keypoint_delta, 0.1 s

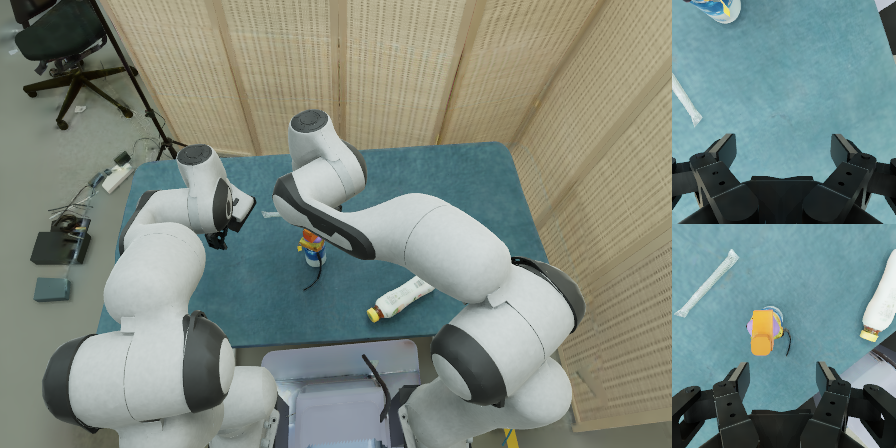R -52 879 536, 0 100 0, 78 0 -62, 60. L -287 970 533, 0 100 0, -39 0 -92, 82. Camera 1204, -1 87 50, 100 1 0

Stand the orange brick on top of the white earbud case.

R505501492498501502504501496 L500500500502500504498500496
